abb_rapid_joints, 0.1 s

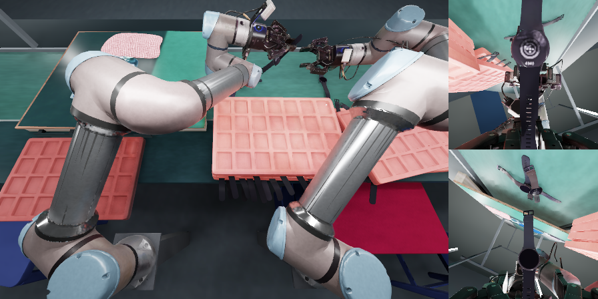R joints 59 -33 44 -23 -29 -193, 733 -327 195, 4 100 -9, -91 0 -40, 59. L joints 57 -32 56 -184 -147 39, 701 -251 270, -2 -98 -19, 93 -9 35, 19. Camera 120 0 649, 40 0 -91, -1 -100 0
T_ROB_R: MoveAbsJ [58.7,-32.5,43.5,-22.6,-29.4,-193.2], vmax, fine, tool0;
T_ROB_R: g_MoveTo 59.2;
T_ROB_L: MoveAbsJ [57.3,-31.8,55.9,-183.7,-146.6,39.0], vmax, fine, tool0;
T_ROB_L: g_MoveTo 18.7;

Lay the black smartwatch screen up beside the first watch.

T_ROB_R: MoveAbsJ [59.1,-33.0,44.4,-23.1,-29.0,-193.1], vmax, fine, tool0;
T_ROB_R: g_MoveTo 59.1;
T_ROB_L: MoveAbsJ [57.2,-31.8,55.9,-183.6,-146.5,38.9], vmax, fine, tool0;
T_ROB_L: g_MoveTo 0.3;
